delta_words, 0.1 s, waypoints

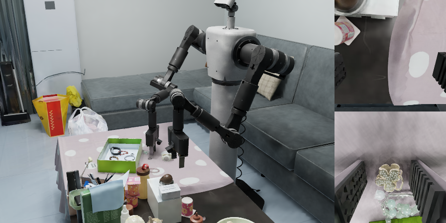R -86 901 1787, -1 100 0, -24 -1 -97, 39. L 47 725 1344, 0 100 2, -36 -2 93, 80. Camera 916, 0 34 94, 100 0 0

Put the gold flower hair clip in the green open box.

R left 1 down 3 near 1 tipright 1 close 33 L tipaway 0
